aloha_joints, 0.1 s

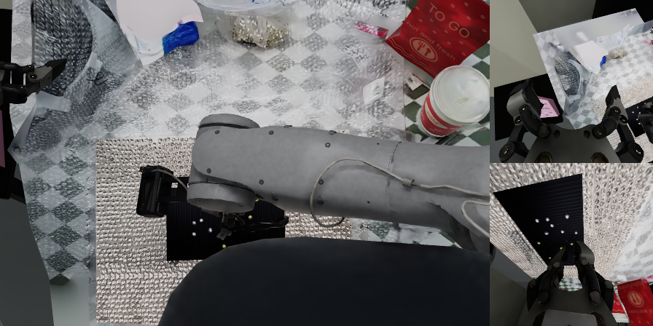R joints -7 -93 -24 -75 -12 -5 66, 312 73 45, -3 0 -100, 100 0 -3, 13. L joints 83 -84 -118 -117 61 -34 -69, 458 355 235, 80 -20 -57, -26 -97 -2, 121. Camera 169 37 1024, 20 2 -98, 10 -100 0
[1.452, -1.459, -2.052, -2.048, 1.063, -0.594, -1.200, 1.00, -0.121, -1.624, -0.418, -1.314, -0.203, -0.081, 1.159, 0.11]

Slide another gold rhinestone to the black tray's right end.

[1.452, -1.459, -2.052, -2.048, 1.063, -0.594, -1.200, 1.00, -0.123, -1.627, -0.424, -1.308, -0.204, -0.082, 1.153, 0.11]
